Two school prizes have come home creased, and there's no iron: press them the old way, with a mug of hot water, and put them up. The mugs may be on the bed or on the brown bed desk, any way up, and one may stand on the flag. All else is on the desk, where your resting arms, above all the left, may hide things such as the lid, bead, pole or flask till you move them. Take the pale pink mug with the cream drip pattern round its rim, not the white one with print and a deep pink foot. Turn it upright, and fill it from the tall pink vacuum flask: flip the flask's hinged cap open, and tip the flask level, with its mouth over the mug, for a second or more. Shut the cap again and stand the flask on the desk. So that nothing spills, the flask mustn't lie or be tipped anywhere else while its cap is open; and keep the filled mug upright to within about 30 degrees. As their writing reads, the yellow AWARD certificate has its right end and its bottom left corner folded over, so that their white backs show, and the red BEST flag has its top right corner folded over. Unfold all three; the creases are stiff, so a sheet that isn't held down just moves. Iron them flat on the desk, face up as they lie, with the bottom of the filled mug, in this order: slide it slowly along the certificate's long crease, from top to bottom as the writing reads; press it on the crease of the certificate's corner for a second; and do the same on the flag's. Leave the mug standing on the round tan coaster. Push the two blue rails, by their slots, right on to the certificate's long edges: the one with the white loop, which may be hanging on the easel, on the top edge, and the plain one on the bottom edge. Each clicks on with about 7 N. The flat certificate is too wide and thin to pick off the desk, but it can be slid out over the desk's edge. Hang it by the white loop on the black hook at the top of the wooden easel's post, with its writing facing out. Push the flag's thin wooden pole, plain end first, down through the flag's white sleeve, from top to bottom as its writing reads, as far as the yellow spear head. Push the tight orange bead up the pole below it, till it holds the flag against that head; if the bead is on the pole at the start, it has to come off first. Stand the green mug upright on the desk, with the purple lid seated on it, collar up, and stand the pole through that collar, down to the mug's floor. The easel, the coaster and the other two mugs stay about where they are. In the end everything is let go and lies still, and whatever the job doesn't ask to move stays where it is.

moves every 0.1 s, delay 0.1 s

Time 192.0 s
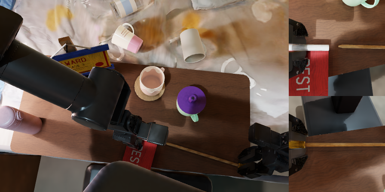C574 R576704248461589478525534591015e630574229 L498703270527596490473498404013e425581289

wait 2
R494500500
R489500500
R486499501
R487499501
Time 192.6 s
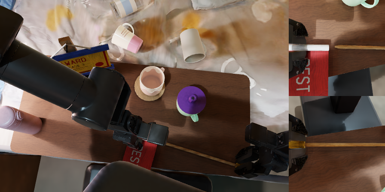C574 R573704249461589478526534591015e629574231 L498703270527596490473498404013e426581289

R487500502
R487500502
R482500504
R477500506
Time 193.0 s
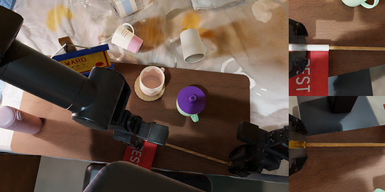C574 R567704250461589478526534591015e627574236 L498703270527596491473498404013e426581289

R471500507
R469500507
R468499507
R468500507
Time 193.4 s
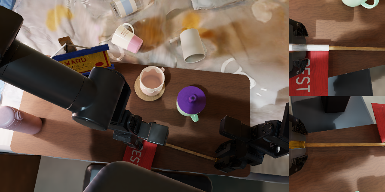C574 R556704253461589478526534590015e622576245 L498704271527596491473498404013e426581289

R468500508
R468500508
R470500508
R475500506
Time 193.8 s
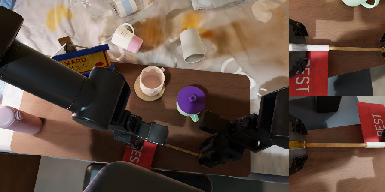C574 R543704256461589478526534591015e615578255 L497704271527596491473498404013e426581289

R481500505
R489500504
R491500503
R490500503
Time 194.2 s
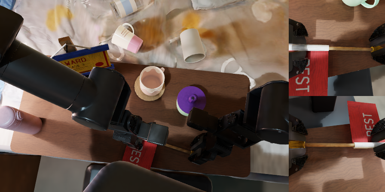C574 R537704258461589477525534591015e610579260 L498704270527596490473498404013e426581289

R489500503
R491500503
R492500502e498505502
R492499502e498505502
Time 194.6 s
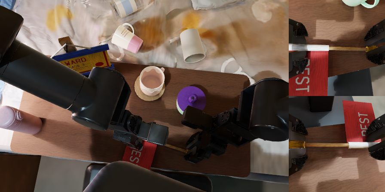C574 R533704259461589477525534591015e608580262 L498704270527596490473498404013e426581289

R492499502
R493500502
R495500502
R498500501
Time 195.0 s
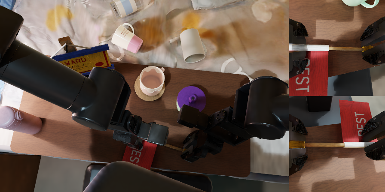C574 R531704260461589478525534591015e607581263 L498704270527596490473498404013e426581289

hold
hold
L500500500500500500522
L500500500500500500522
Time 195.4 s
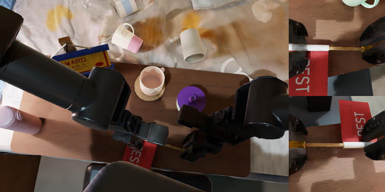C574 R531704260461589478525534591015e607581263 L498704270527596490473498404014e426581289

L499500500500500500518
L499500500500500500508
hold
hold
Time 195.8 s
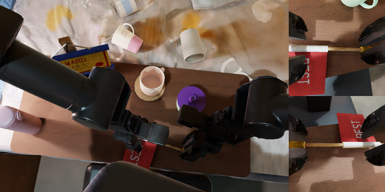C574 R530704260461589477525534591015e607581263 L498703271527596491473498404033e426581289

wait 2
L488484502
L477468505
L470477512501499501505
L466494515502499501505
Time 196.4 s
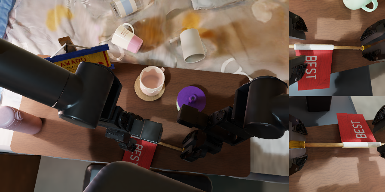C574 R530704260461589478525534591015e607581263 L494697271527596490473497404033e420576287

L464502512
L465502511500498501505
L465501512
L466501512
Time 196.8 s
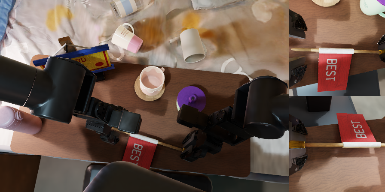C574 R530704260461589478525534591015e607581263 L479696278527596492474499403039e407571281

L466502511500498501505
L469502511
L474502510
L479501509
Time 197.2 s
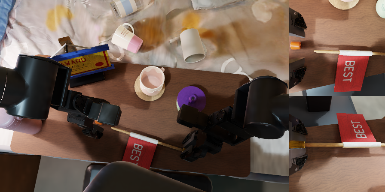C574 R530704260461589478525534591015e607581263 L466696282526596492476499403044e398569274

L486501506
L492506503
L495510501
L495511500
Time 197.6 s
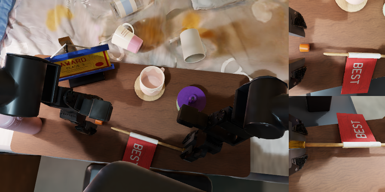C574 R530704260461589478525534591015e607581263 L462697285526596493476499403044e395569272

L496509501
L497508501
L497508501
L497508500
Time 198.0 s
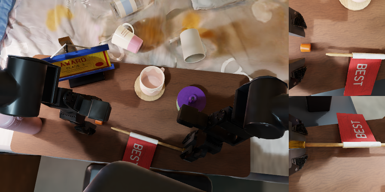C574 R530704260461589478525534591015e607581263 L461701285526596492476499403044e396571272

L497507500
L498504500e498506499
L499502500
hold
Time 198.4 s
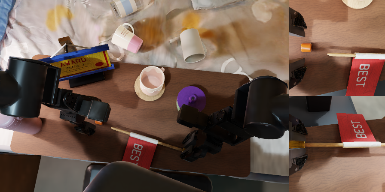C574 R530704260461589478525534591015e607581263 L460703285526596492476499403044e396573272

hold
hold
L502511500500499501500
L504520499
L502523498
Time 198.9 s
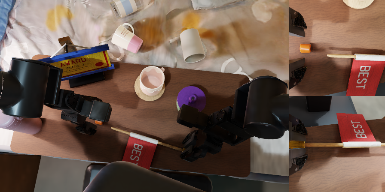C574 R530704260461589478525534591015e607581263 L460706285526596493477499403044e396575273

L501522498
L501513500500499500460
L501504500500500500460
L501500501500500500465
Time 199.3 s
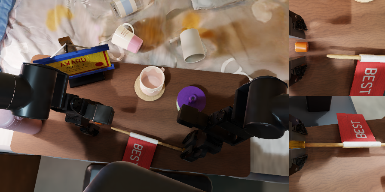C574 R530704260461589478525534591015e607581263 L461712284525596493478498403036e399579276

L500500501500500500480
L500500501500500500480
L500500501500500500480
L500488499505501499490
L499477497510502498490
L501482493513502497490
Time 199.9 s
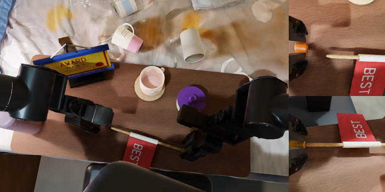C574 R530704260461589478525534591015e607581263 L461709285526596497477504403021e397578274

L502491493515502496490
L504497490510502497490
L505499492504501499490
L507499496503500500490
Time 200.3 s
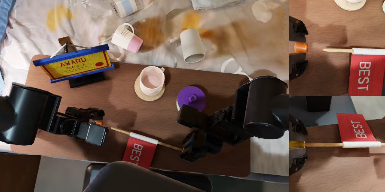C574 R530704260461589478525534591015e607581263 L462705282531594513475521406021e392577269

L507499496503500500490
L508499495503501499490
L507499495
L504500497
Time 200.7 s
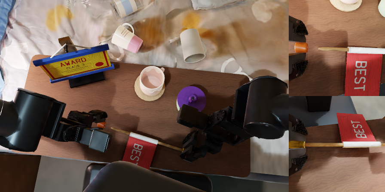C574 R530704260461589478525534591015e607581263 L464705281532593517475526407021e393578270

L502500499
hold
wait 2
L504499499
L508498498
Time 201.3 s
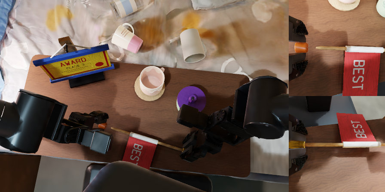C574 R530704260461589478525534591015e607581263 L465705281532593517475526407021e393579271

L511497496
L512498496
L513499496
L514499496
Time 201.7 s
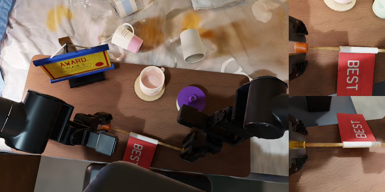C574 R530704260461589478525534591015e607581263 L469704279532593517475526407021e396580273

L515499496
L515500496
R491500502 L516500496
R481499504 L518499495
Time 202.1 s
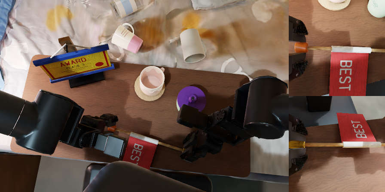C574 R530704260461589477525534590015e606581264 L474704278531593517475526407021e400582276

R475499507 L520498495
R476500507 L519499496
R477500506 L518499496
R479499506 L517499497
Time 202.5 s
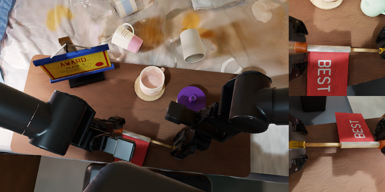C574 R523704262461589477525534590015e601583268 L479704276531593517475525407021e404585279

R485499504 L513499498
R488500504 L512499498
R488500503 L512499498
R489500503 L512498498
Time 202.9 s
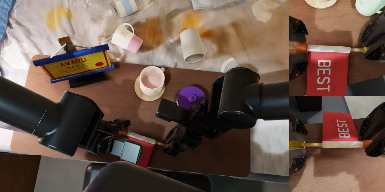C574 R516704264461589477525534591015e596584271 L484704275531594517475525407021e408588281

R492500502 L509498499
R494500502 L509499499
R494499502 L510499499
R494499502 L511498499
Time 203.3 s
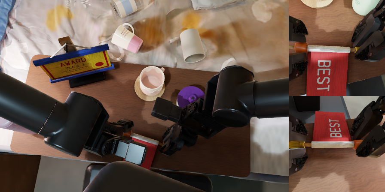C574 R514704265461589477525534591015e593585272 L487704274531594517474525407021e411589283

R493499502 L511498499
R495500502 L509498500
R496500501 L507498500
R497499501 L506498500
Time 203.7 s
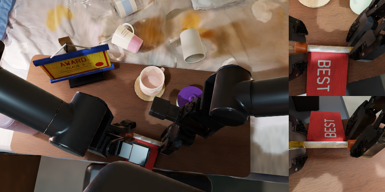C574 R512704265461589477525534591015e592585272 L488705273531594517474525407021e413590284

R497499501 L506498500
R497499501 L506497501
R497499502 L505497501
R497499502 L505497501
R497499501 L506498500
R497499501 L506498500
R495499502 L507497500
R493499502 L509497500
R494499502 L509497500
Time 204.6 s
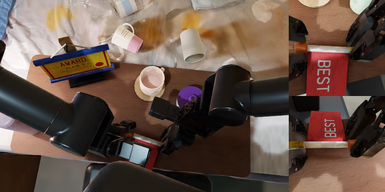C574 R512705265462589477525534590015e592585272 L488705273530594517474525407021e413590284

R494498502 L509497500
R494497502 L508497500
R494497503 L508496500
R494498503 L508496500
R494498502 L508496500
R494497503 L508497500
R494497503 L508497500
R497499501500500501490 L504499500501500499490
R499500500500500500490 L500501500501500500490
R499499500500500500521
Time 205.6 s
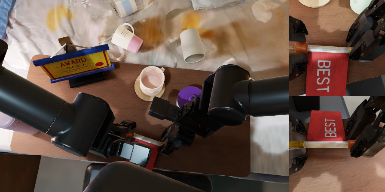C574 R512705265462590477526534590015e592585273 L489705273530594518475526407021e414591284

R499499500500500500521
R499500500500500500518
R500500500500499500508
hold
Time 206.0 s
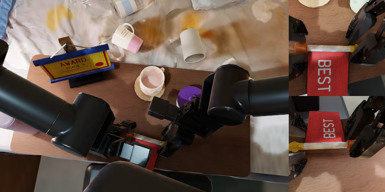C574 R512705265462589476525535590033e592585273 L489705273530594518474526407021e414591284

hold
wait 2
R515499497
R529497493
R529498491
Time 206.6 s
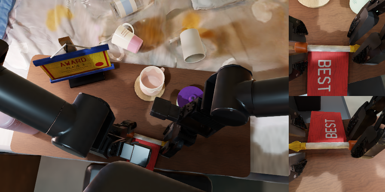C574 R516704264462590477525534591034e594584271 L489705273530594518474526407021e414591284

R528496491501502501500
R531494491503503503500
R532495490502503503500
R528493491504505505500 L499485501
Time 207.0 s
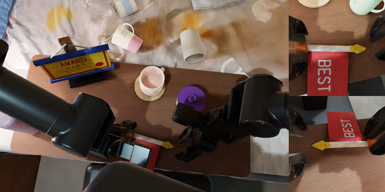C574 R527703262460590480526532591034e605581264 L489705273530594518474526407021e414591284

R528492494506506506500 L498470502
R529492492506507507500 L498462506
R516495493503504504500 L499476506
R516495493503505504500 L502476506500499497490
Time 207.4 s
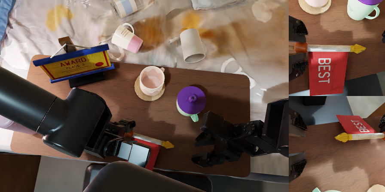C574 R540700260452587492531526592034e622580244 L488695273530594517474526407021e411583283

R522492496507505506500 L502469504499498494490
R529493492507508507500 L504463507501498493490
R528491492507508508500 L506466508501498490490
R530490493508508509500 L510468507500497486490
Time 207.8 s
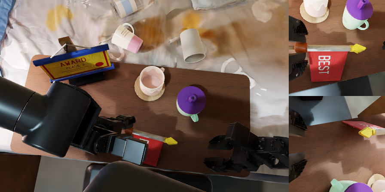C574 R550697258445584504535519592034e631582219 L490683274538591517478527406021e403577278

R523492496507508507500 L506476506500497489490
R525491499507510508500 L506477505500497489490
R532489498509508508500 L508474505500497487490
R531494496507507506500 L506478505500497489490
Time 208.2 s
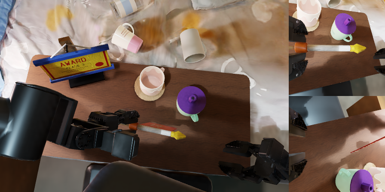C574 R561693256437575519542512590034e627595180 L494672276553583518486529405021e390575267

R531495495506508506505 L507478505500497488490
R534493496508508507505 L509475505499497486490
R532496495507507505500 L506479505499497489490
R532495495507507506500e483508477 L502489503500498495490
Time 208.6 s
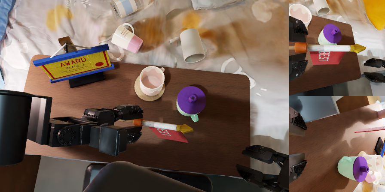C574 R573689254433566534550507586038e620595164 L498662278567572519495529405021e381578256

R531493495507507507500e482511479 L500497501
R530496497506508506500
R517498499504505503500
R514498498503503502500
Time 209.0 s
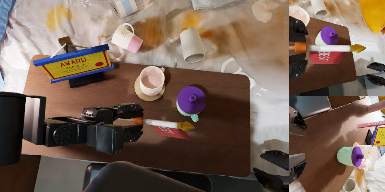C574 R583687252431557545556503583039e614598158 L498661278568570519497529404021e379578253

R513496498504503503500
R515498498504504503500
R511498498503503503500
R509499499502503502500
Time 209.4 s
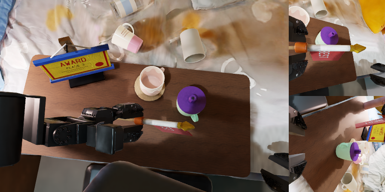C574 R589685250431551551560501580039e612601156 L498661278568570519497529404021e379578253

R508499499502502502500
R507498499502502502500
R508499499501502502500 Le501495502
R507499499501502502500 Le502495503
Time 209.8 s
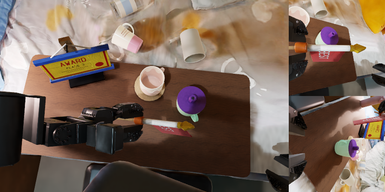C574 R593685250431548554562500579039e611602156 L498661278569570519497529404021e379578253

R505499499
hold
hold
hold
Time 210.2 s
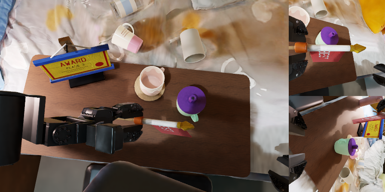C574 R594684250431547555563500578039e610603156 L498661278568570519497529404021e379577253

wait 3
L509494505498502493490
L518487510495504486490
L518487514494504484490
L518488515494504484490
L518488514495504484490
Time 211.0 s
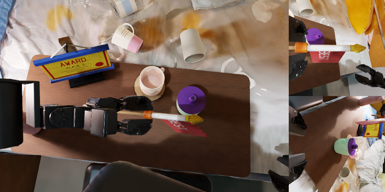C574 R594684250431547556563500578039e610603156 L505655282582556510496523403021e380579253

L519488513495505484490
L519488512494505484490
L519488513494505484490
L520488512494505484490
